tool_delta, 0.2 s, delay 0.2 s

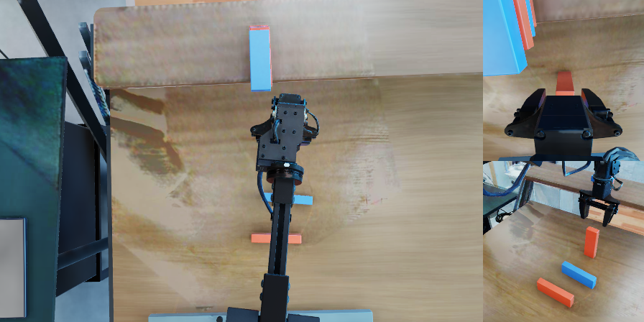R 37 728 72, -1 100 -7, 100 0 -4, 55. Camera 845, -4 100 5, 100 4 0

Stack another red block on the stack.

R499501527500498500501
